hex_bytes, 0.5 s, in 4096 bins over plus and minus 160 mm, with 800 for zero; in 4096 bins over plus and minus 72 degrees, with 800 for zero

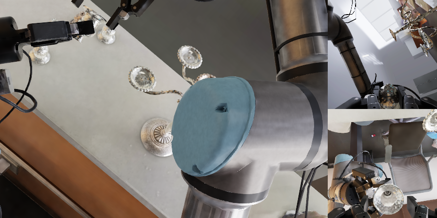R 69 517 439, -41 53 -74, 82 -15 -56, 68. L 63 538 421, 93 -27 24, 10 83 54, 34. Camera 847, 32 83 45, 93 -36 0

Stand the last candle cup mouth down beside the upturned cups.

7EA8047BD80080080039E800800800800800800FFF
